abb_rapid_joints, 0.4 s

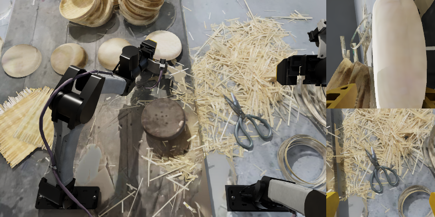R joints -12 77 99 -83 -6 -10, 279 -350 321, 49 1 -87, 1 -100 -1, 94. L joints -24 140 80 43 6 91, 566 41 49, 83 -48 -29, -26 13 -96, 51. Camera -23 -14 801, 40 2 -92, 0 -100 -2
T_ROB_R: MoveAbsJ [-11.7,76.9,98.6,-83.2,-6.1,-10.3], vmax, fine, tool0;
T_ROB_R: g_MoveTo 94.0;
T_ROB_L: MoveAbsJ [-23.8,140.1,80.3,42.9,6.3,90.6], vmax, fine, tool0;
T_ROB_L: g_MoveTo 51.5;

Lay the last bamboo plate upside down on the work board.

T_ROB_L: MoveAbsJ [-25.6,136.2,87.4,21.5,1.9,90.1], vmax, fine, tool0;
T_ROB_L: g_MoveTo 80.3;
